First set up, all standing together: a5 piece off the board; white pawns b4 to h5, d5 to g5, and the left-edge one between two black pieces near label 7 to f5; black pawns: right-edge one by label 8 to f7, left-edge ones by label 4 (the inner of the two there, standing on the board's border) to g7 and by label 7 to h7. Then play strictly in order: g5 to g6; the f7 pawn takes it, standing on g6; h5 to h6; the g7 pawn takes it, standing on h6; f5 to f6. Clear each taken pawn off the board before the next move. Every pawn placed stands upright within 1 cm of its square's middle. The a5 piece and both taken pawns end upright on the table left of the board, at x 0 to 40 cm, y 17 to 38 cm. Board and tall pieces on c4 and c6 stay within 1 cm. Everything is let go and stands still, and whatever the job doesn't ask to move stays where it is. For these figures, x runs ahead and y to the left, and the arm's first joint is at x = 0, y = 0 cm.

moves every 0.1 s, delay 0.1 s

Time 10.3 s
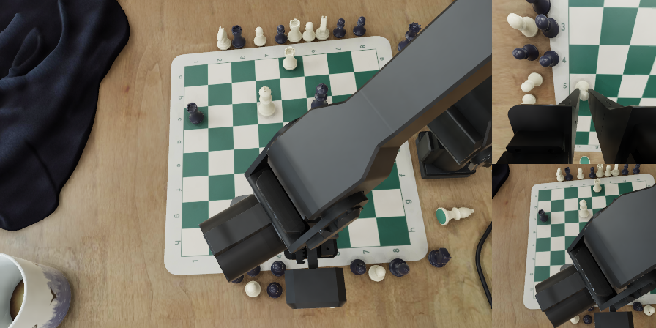C569 R507635275500600501498499600009

R500500500500500500517
R500500500500500500517
R500494500500500500515
R500488500
R500484500
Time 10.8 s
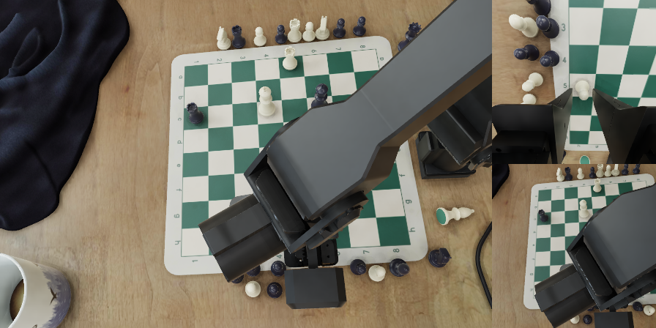C569 R507633274500600501498499600025

R500484500
R499488500
R499494499
R500498499
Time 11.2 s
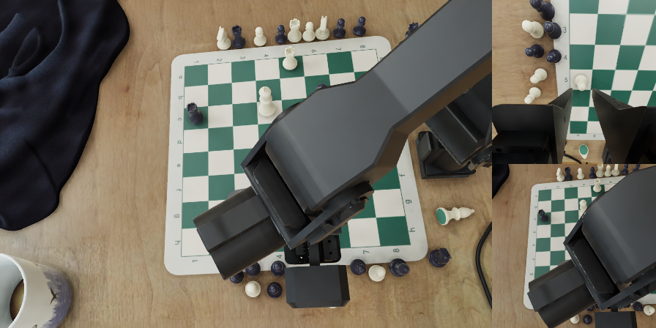C569 R507629275500600501498499600025

hold
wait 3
R498500503
R495500512
R492500524
